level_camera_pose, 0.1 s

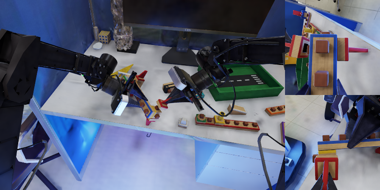R 97 423 401, -78 61 -15, -28 -13 95, 5. L 13 458 426, 89 42 -20, -45 87 -19, 31. Camera 536, 2 71 71, 100 -3 0
R524606350422561485472487595005 L503615357589542480455587481031

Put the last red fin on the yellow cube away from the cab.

R524607350422560481468488594000 L503615357589542480455587481000
